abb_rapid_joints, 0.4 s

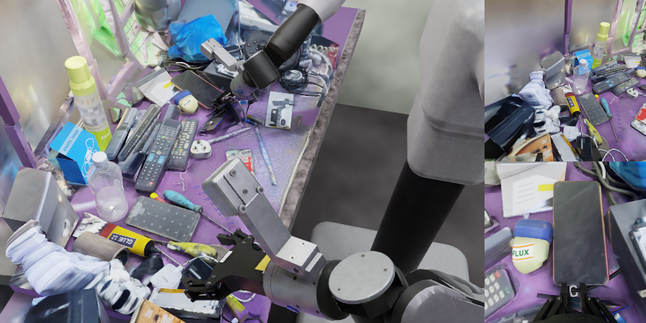R joints 69 28 -108 -78 130 -16 -66, 543 -197 15, 53 -31 -79, -52 -86 0, 16. L joints 28 41 -57 -120 -17 56 -68, 357 428 289, 74 -31 -59, -38 -92 1, 70. Camera 233 707 818, 17 -65 -74, -97 -25 -1
T_ROB_R: MoveAbsJ [69.4,28.1,-107.6,-77.9,130.0,-16.0,-65.5], vmax, fine, tool0;
T_ROB_R: g_MoveTo 16.2;
T_ROB_L: MoveAbsJ [27.5,41.0,-57.5,-120.0,-16.9,55.8,-68.4], vmax, fine, tool0;
T_ROB_L: g_MoveTo 70.4;

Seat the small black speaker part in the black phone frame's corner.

T_ROB_R: MoveAbsJ [69.5,28.0,-107.6,-77.5,130.1,-15.7,-65.4], vmax, fine, tool0;
T_ROB_R: g_MoveTo 16.8;
